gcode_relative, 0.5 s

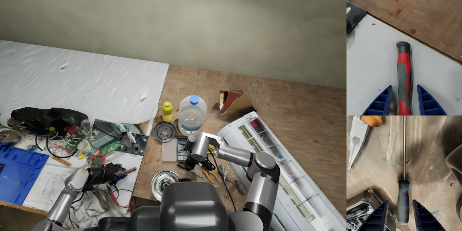R 327 -70 59, -7 13 -99, -86 49 13, 31. L 306 307 13, 23 -63 -74, -94 -34 0, 30. Camera 50 13 1150, 49 -1 -87, -3 -100 -1

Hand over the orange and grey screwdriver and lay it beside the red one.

T1 G91 G1 X-4.3 Y2.2 Z-29.7 A-0.1 B0.1 C0.0 S30.2
T2 G91 G1 X-5.7 Y14.3 Z49.4 A-0.1 B0.1 C-0.3 S31.6
